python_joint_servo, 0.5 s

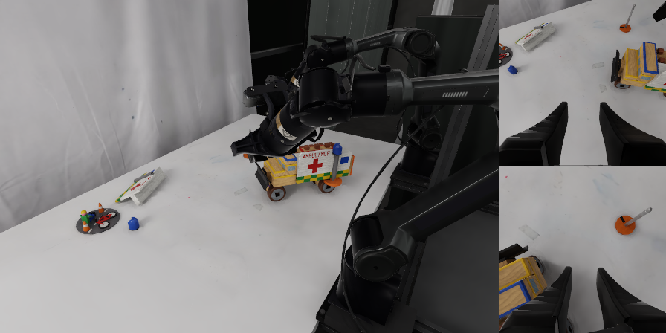R joints 35 105 -84 -6 50 15, 384 -62 177, 42 16 -89, 38 -93 1, 26. L joints 24 53 -39 -43 58 67, 239 253 239, 63 -36 -68, -49 -87 1, 35. Camera -47 715 497, 50 -73 -47, -83 -56 0
right.servo_j([0.608, 1.837, -1.467, -0.106, 0.866, 0.255])
right.gripper.move(0.026)
left.servo_j([0.412, 0.927, -0.688, -0.758, 1.016, 1.161])
left.gripper.move(0.035)

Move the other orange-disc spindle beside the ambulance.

right.servo_j([0.492, 1.983, -1.633, -0.174, 0.864, 0.381])
left.gripper.move(0.036)
